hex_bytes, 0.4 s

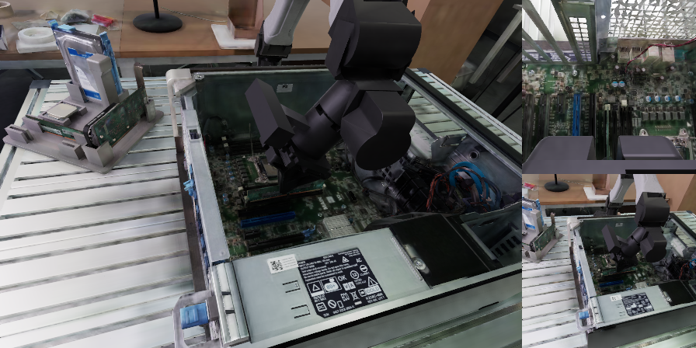R 81 343 308, -50 86 -7, -27 -7 96, 0. Camera 398, 8 71 70, 99 -11 0

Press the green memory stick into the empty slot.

80280280D82082D7FAFFF
